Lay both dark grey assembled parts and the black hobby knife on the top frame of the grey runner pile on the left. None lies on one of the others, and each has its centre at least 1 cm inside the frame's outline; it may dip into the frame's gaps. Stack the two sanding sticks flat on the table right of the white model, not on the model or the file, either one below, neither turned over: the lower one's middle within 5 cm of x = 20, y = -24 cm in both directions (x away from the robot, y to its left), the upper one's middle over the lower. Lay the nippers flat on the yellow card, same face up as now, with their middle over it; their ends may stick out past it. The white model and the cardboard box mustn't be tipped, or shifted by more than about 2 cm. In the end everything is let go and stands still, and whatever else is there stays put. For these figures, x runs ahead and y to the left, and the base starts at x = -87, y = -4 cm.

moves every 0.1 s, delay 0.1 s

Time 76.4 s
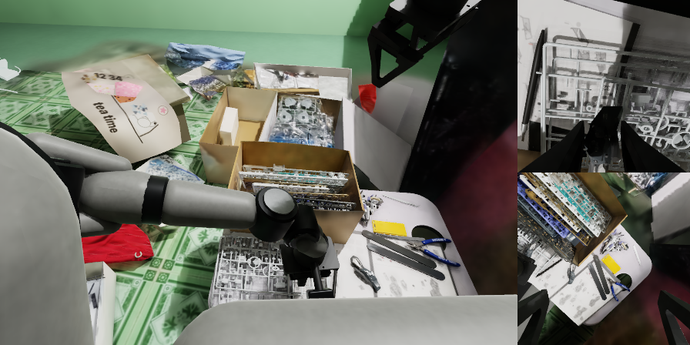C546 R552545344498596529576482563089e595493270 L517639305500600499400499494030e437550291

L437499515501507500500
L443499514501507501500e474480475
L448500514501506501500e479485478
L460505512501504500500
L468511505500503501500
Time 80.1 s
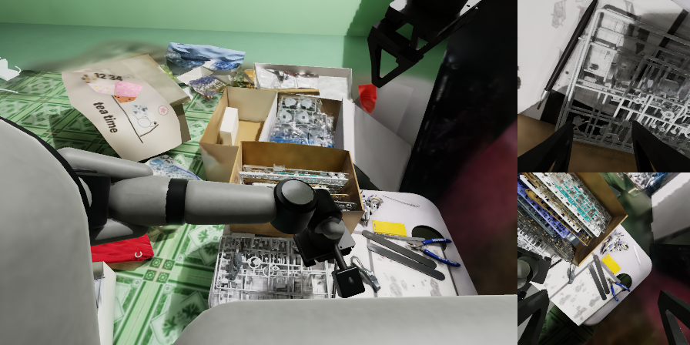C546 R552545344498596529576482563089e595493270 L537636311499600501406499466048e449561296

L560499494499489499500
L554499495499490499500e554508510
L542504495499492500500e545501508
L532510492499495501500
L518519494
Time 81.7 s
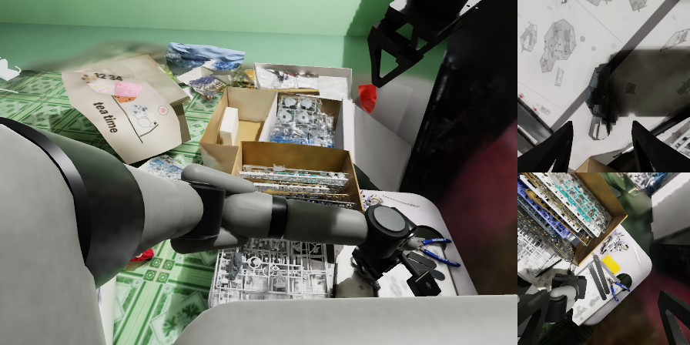C546 R552545344498596529576482563089e595493270 L563646310500600500414500449048e477571299

L499502499
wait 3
L500505500
L500508500
L500515499
L501518498
L501517497
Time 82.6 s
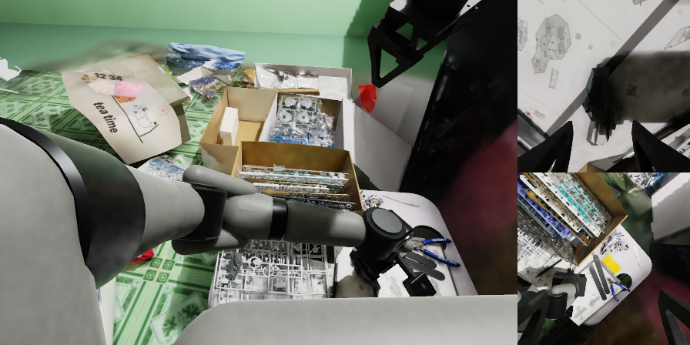C546 R552545344498596529576482563089e595493270 L562650310499600500414499449048e478571299

L502511499
L503506501
L503505500
L502503500501500499494
L502502500501500499494
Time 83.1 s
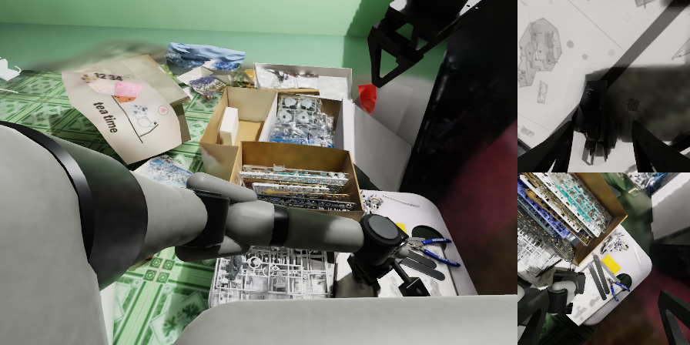C546 R552545344498596529576482563089e595493270 L562653310499600499414499449046e478573298

L502502500501500500488
L502501500501500500488
L501501500500500500488
L500501500500500500488
L500501500500500500488
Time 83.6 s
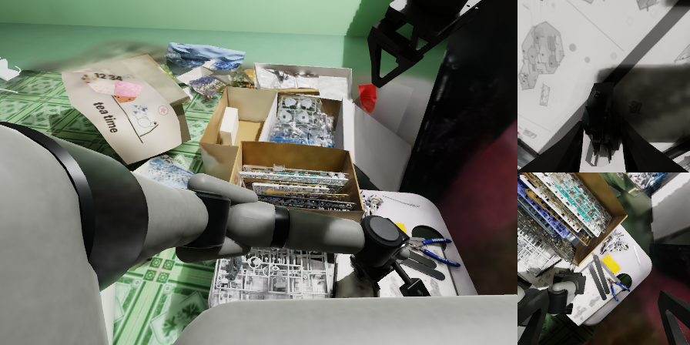C546 R552545344498596529576482563089e595493270 L563653310499600500414499449031e479573298

L500501501500500500494
L500491500500500500494
L500481501500500500494
L500468501500500499504
L495461504
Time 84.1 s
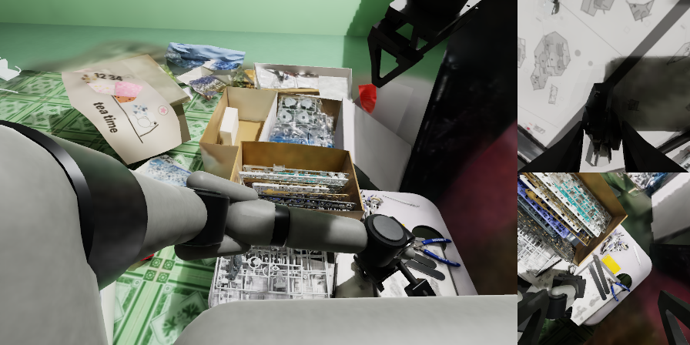C546 R552545344498596529576482563089e595493270 L563647308500600500413500451031e476571299

L482470507500504500500
L470481508500509500500
L449494508500514501500
L439497510500518501500e446468499
L433498512500519501500e445464494
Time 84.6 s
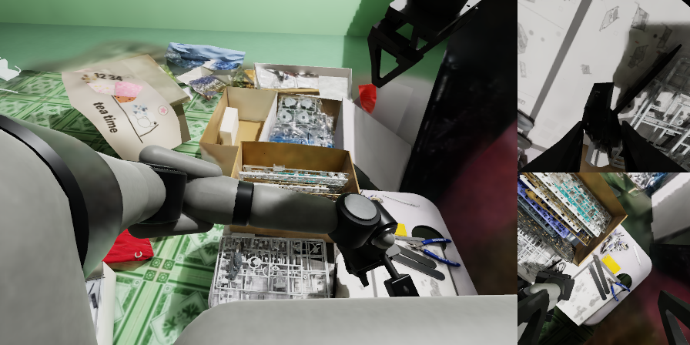C546 R552545344498596529576482563089e595493270 L546639309500600499404500471031e460560300

L432498511501519500500
L438499508500518500500
L442500507500516501500
L456503506501513501500
L466505504501510500500
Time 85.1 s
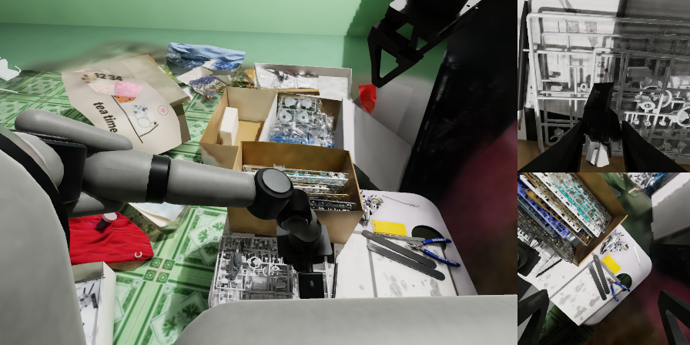C546 R552545344498596529576482563089e595493270 L517639312499600499400499502031e441547295

L482514502501506500500
L491522503
L496520502e500517499
L501515496e500516498
L502507499
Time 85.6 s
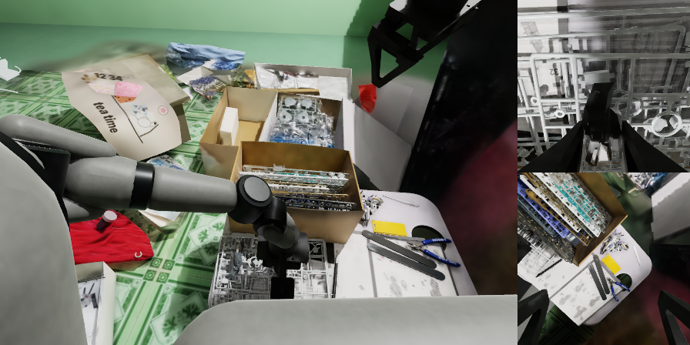C546 R552545344498596529576482563089e595493270 L512647310499600499400499508031e438547293

L501501506
L501500506
L501500506
L501500506
L501500506
L500500504
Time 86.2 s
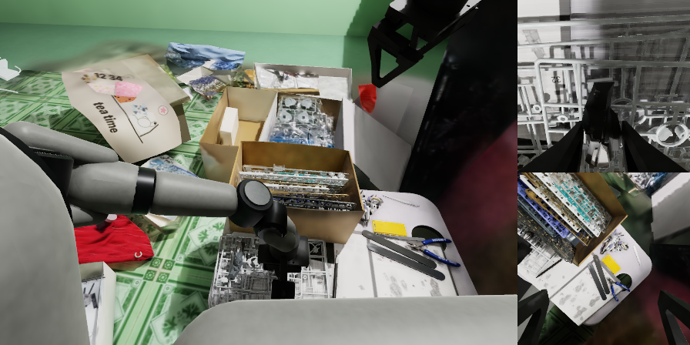C546 R552545344498596529576482563089e595493270 L512647311499600500400499508031e438549293

L500500502
hold
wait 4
L501500500500500500515
L501500500500500500515
L501500500500500500510
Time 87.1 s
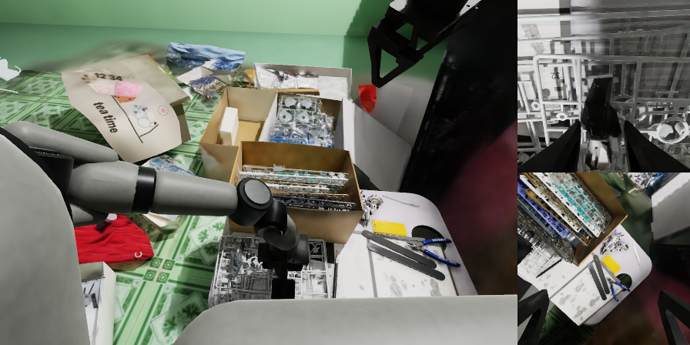C546 R552545344498596529576482563089e595493270 L512647312500600500400500508044e438549293

hold
L501489500
L501479500
L506471500500501500494
L509471502501501500494
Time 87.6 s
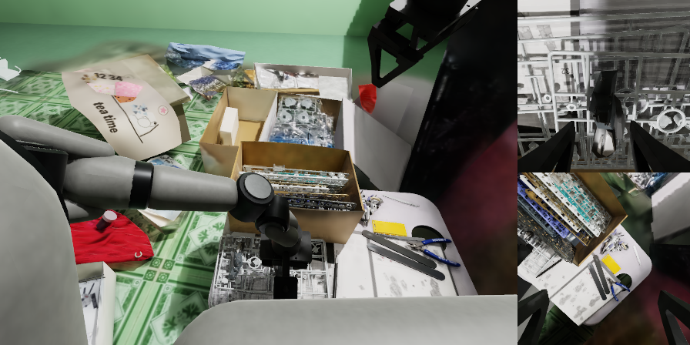C546 R552545344498596529576482563089e595493270 L514641312500600500400500508042e440547294

L528482503503504499488
L543495504505507499488
L558502505506510499490
L562505505506510499500e543532517
L554507503506509499500e538531511
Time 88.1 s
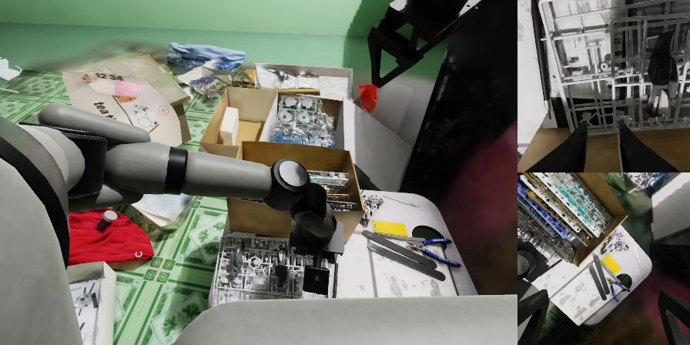C546 R552545344498596529576482563089e595493270 L534636317502600510402500520024e449550299

L544510499504508498500
L525521498502505500500
L512530499
L503527496
L500523491
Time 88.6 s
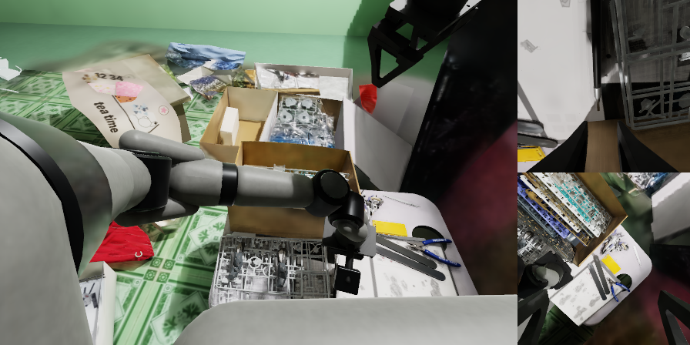C546 R552545344498596529576482563089e595493270 L546644319503599515403499525024e461559302

L500513492
L499508493
L499506493
L499506493
L498506493
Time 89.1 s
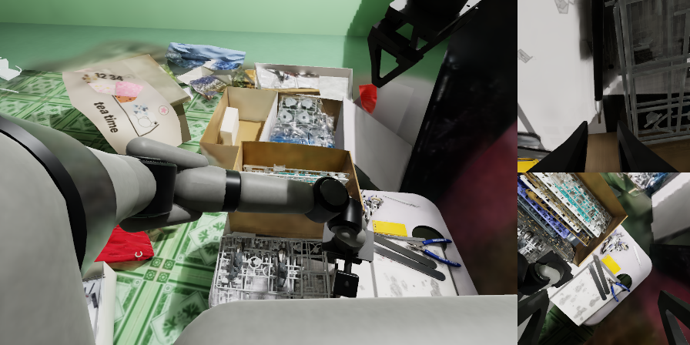C546 R552545344498596529576482563089e595493270 L547646318503599514404499526024e462561301

L498504496
L499502498
L499502499
L499502499
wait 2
L500502498500499500500
L501503496
L500503497500498500500
L500503498
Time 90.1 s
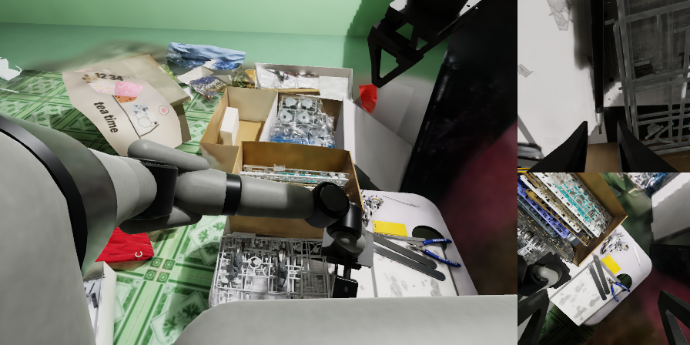C546 R552545344498596529576482563089e595493270 L546648316503599513403499526024e462562301

L501503497500498500500
L501504496
L501503497
L500503499
L500505500
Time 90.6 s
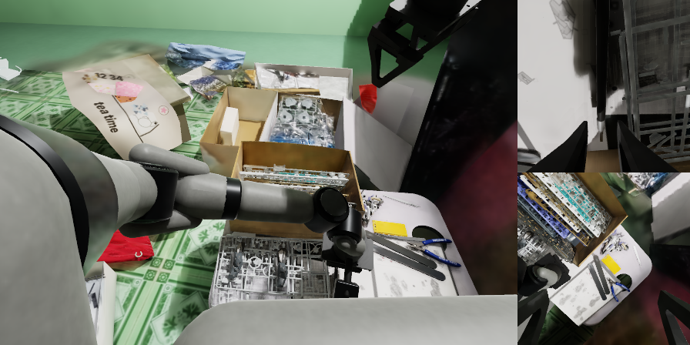C546 R552545344498596529576482563089e595493270 L547649315503599513403500525024e462563301

L500506499
L500506500
L501506501
L501505500
L501505500
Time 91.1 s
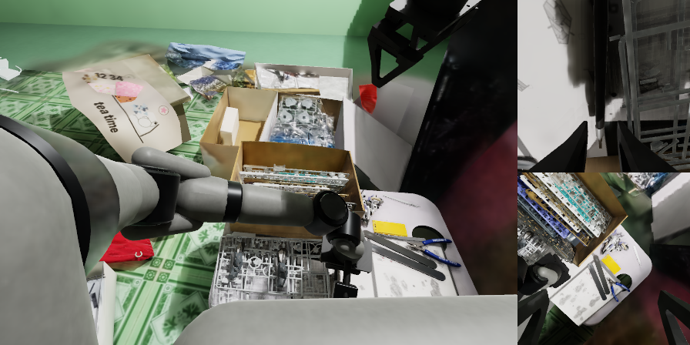C546 R552545344498596529576482563089e595493270 L546652315502599513403499525024e463564300

L501505501
L501506501
L502505499
L501505499
L501505500
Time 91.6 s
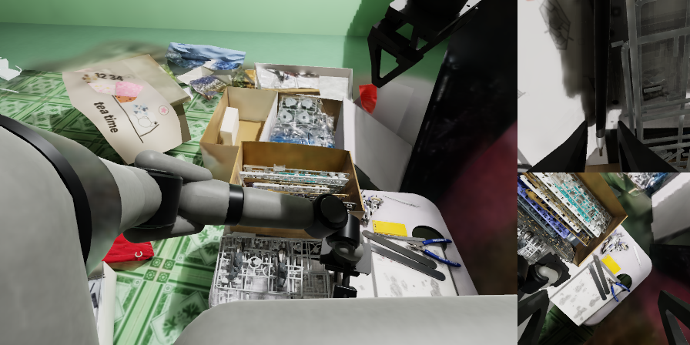C546 R552545344498596529576482563089e595493270 L546654315502599513403499525024e463565300

L501505501
L501505500
L500500500
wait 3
L501500500500500500494
L501500500500500500494
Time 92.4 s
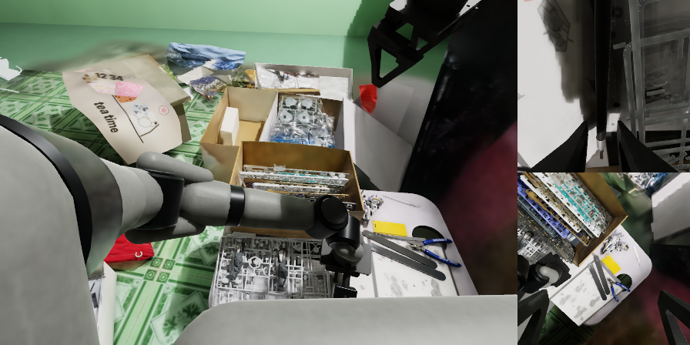C546 R552545344498596529576482563089e595493270 L547654315503599514403499525021e464565300

L500500500500500500489
L499500501500500500490
L500501500500500500493
L500501500500500500495
L500501500500500500495
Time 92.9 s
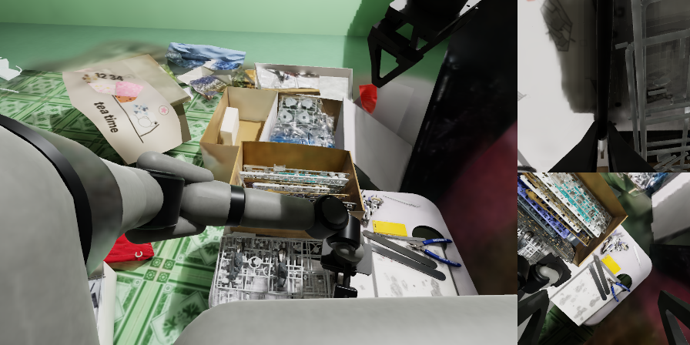C546 R552545344498596529576482563089e595493270 L547654315503599514403499525007e464565300

L500501500500500500495
L500491500500500500504
L500482500
L499469501
L496462505
L486468509501497500500
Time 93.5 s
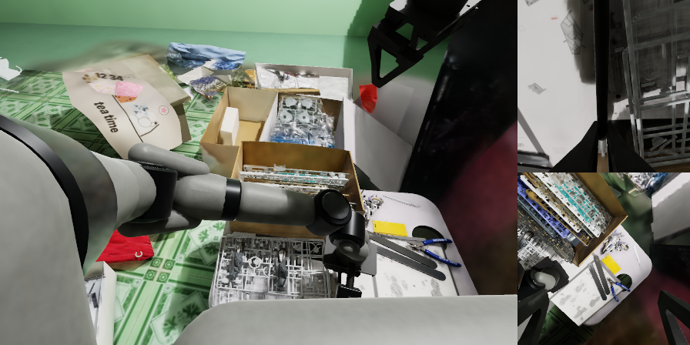C546 R552545344498596529576482563089e595493270 L547644312503599512404500527007e459561300

L475478512501495500500
L453492510501493501500
L442496511501492500500e451487482
L436499511501492500500e449485476
L435500511501492500500
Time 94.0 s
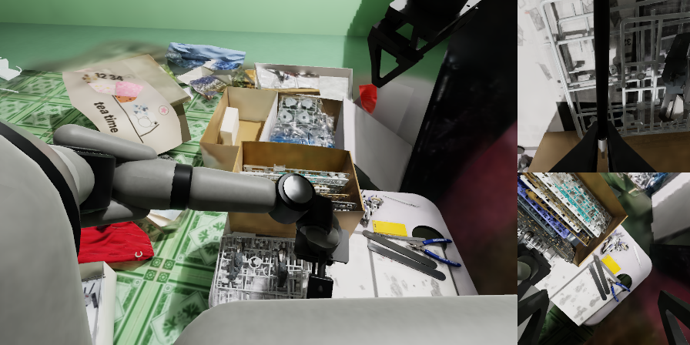C546 R552545344498596529576482563089e595493270 L524639314501599512402499517007e443551295

L443498510501493499500
L447498509502494500500
L460503506501496500500
L469508503500497501500
L483516503
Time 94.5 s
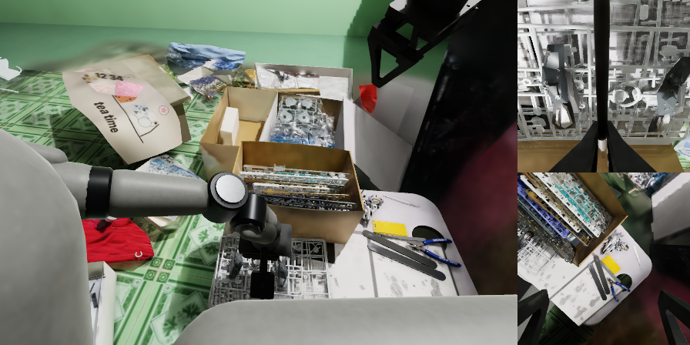C546 R552545344498596529576482563089e595493270 L502640316501599513400500508007e429545285

L493523502e499517497
L496522501e500518498
L501514500
L503504508
L502500509
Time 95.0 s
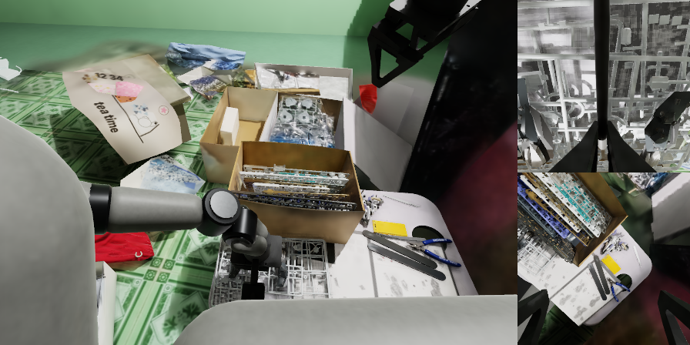C546 R552545344498596529576482563089e595493270 L499648314499599511400498508007e428548284

L502499509
L502499509
L502499509
L502499508
L501500505
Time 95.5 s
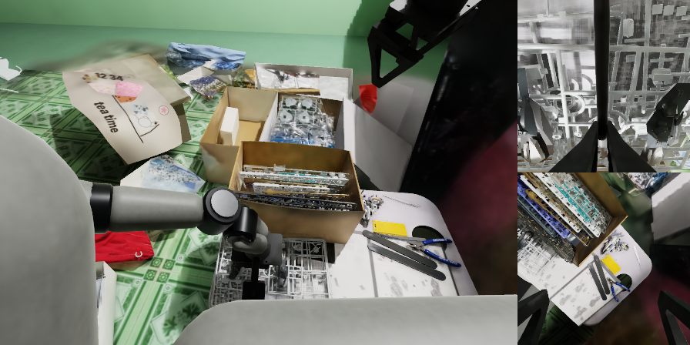C546 R552545344498596529576482563089e595493270 L499647316500599513400499507007e428548284

L501500502
L500500502
hold
hold
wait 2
R505508497499499499460 L500501500500500500515
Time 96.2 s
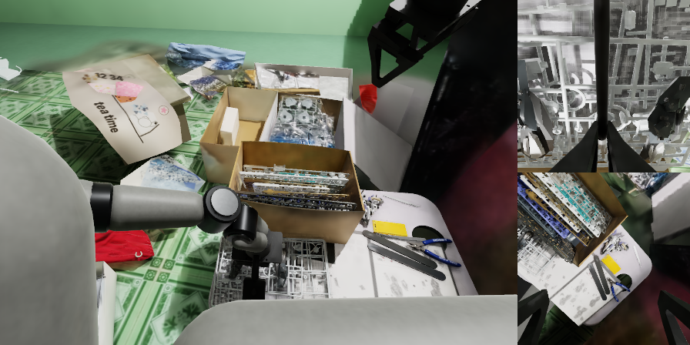C546 R552545344498596529576482563089e597494269 L499647316500599513400499507007e428549284

R510515493497498499460 L500501500500500500515
R521528485494496498463 L500500500500500500510
R530537481493495497483e520513486
R536546477491495497500e521514482 L500490500
R538548475491495496500 L500481500
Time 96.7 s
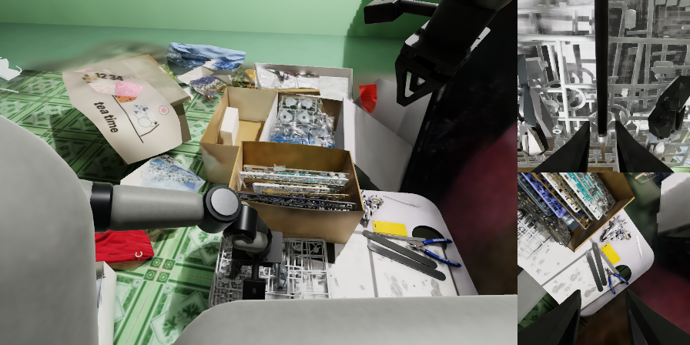C546 R563559337502598520569484571036e603499266 L499647316500599513400499508020e427546283

R537547475491494497500 L500463500
R538548474491494497500 L498451501
R537548475491495497500 L489451494499500501540
R537549473490495496500e504503479 L479458487497499501540
R536548474491494496500e501502481 L466467477494498502525
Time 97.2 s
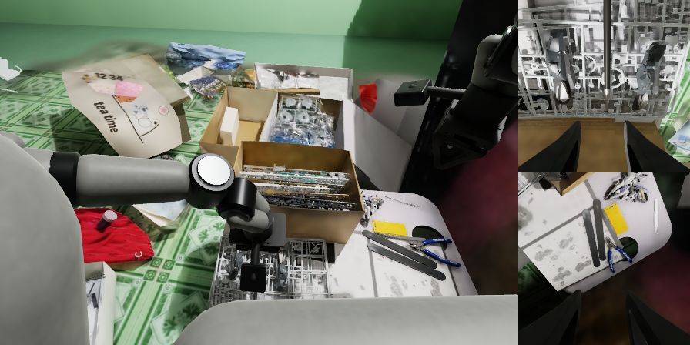C546 R581584325507600505559491580036e611505256 L498625313502599510400502508055e423534278

R536542477493493496500 L461469473493498502506
R536540482494493496500 L466475474493499502500
R535547477491494496500 L473481477494499501500
R530555477492496497500 L483488482495499500500
R525557482494497498500 L489492485496499500500
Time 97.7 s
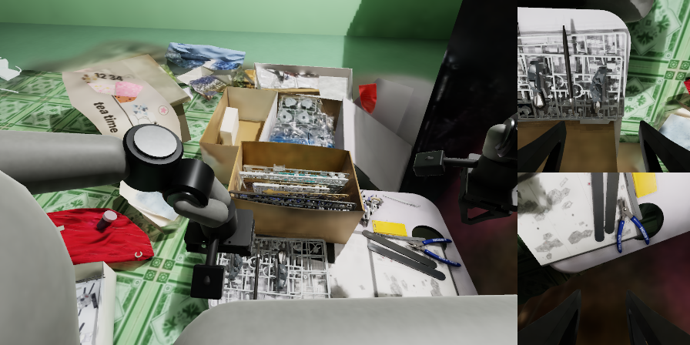C546 R599606314514599494549498587036e612509253 L482613304499600502400499507060e418521264

R519561487497498499500 L495498489497499500500
R515564490 L500500491
R506562491 L502502492
R503557492 L501502492e504494500
R500545498 L501502492e505493500
